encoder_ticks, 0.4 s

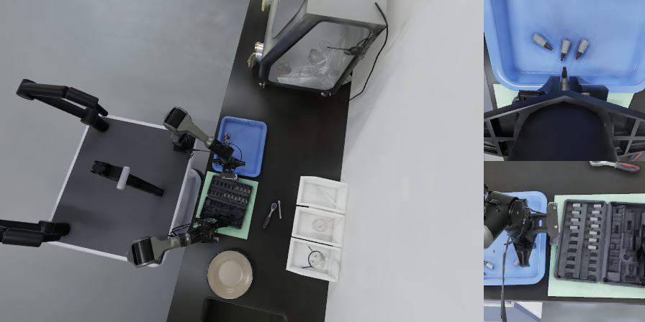R joints 29 103 -55 29 40 94, 267 -75 30, 3 35 -94, 100 5 5, 0. L joints -18 96 -60 -1 55 67, 294 203 70, 7 -2 -100, 99 9 7, 11. Camera 400 -88 1337, -4 25 -97, 98 20 1
2374,3215,1422,2377,2498,3123,0,1848,3138,1368,2038,2675,2813,11

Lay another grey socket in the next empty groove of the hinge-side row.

2376,3234,1426,2377,2491,3127,0,1607,3252,1223,2035,2711,2679,4
